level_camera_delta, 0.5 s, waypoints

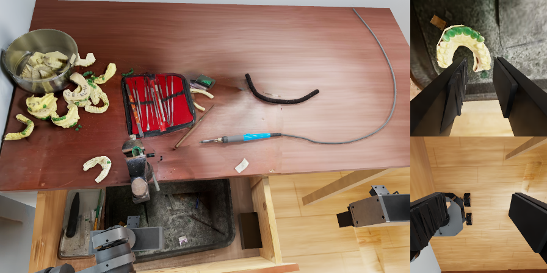R 390 567 80, 0 100 1, 100 0 5, 72. L -107 741 42, 0 100 4, 100 0 7, 29. Camera 623, 8 90 42, 100 -9 0

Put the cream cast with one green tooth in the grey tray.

L443362491500509500498
